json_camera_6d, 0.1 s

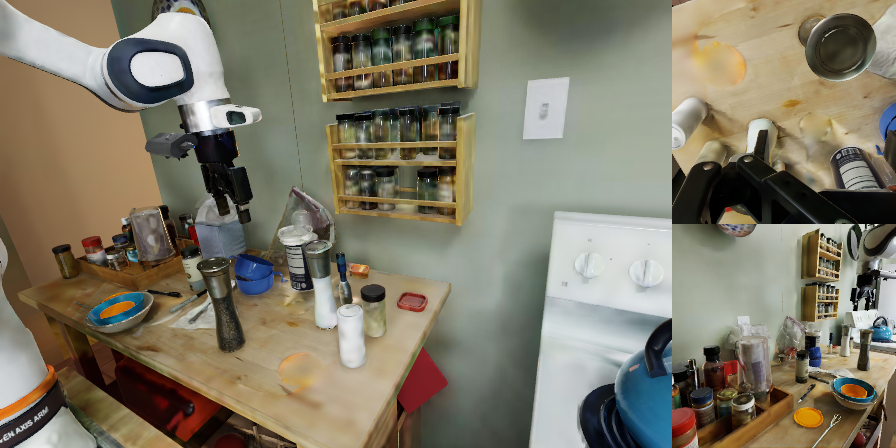R -195 -12 676, 14 93 35, -65 -18 73, 84. Camera 467, -9 -94 -32
{"arm": {"position": [-0.195, -0.012, 0.676], "rotation": [-0.744, 0.329, -0.581, -0.654, -0.181, 0.735], "gripper": 0.084}}

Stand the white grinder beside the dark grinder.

{"arm": {"position": [-0.135, -0.022, 0.694], "rotation": [-0.949, 0.176, -0.260, -0.301, -0.280, 0.912], "gripper": 0.084}}
